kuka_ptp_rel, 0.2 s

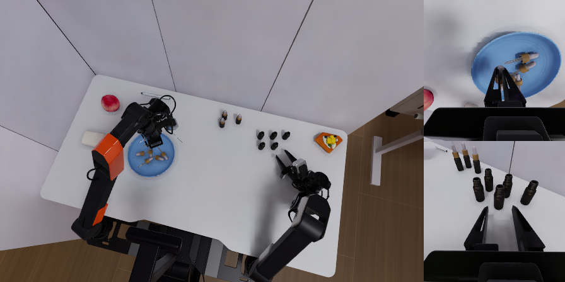R joints -20 127 -39 -70 59 -17, 448 -338 44, 74 64 -20, 66 -75 0, 40. L joints -23 138 -140 88 0 32, 385 174 61, 0 -1 -100, -81 -58 1, 5. Camera 131 -117 1021, 30 7 -95, 23 -97 0

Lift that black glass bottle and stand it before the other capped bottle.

R: PTP_REL {A1 1.23, A2 1.12, A3 -1.09, A4 -0.58, A5 -1.24, A6 0.73}
R: GRIP(40.6)
L: PTP_REL {A1 -0.41, A2 -0.11, A3 -0.98, A4 0.23, A5 0.22, A6 -0.34}
L: GRIP(0.0)
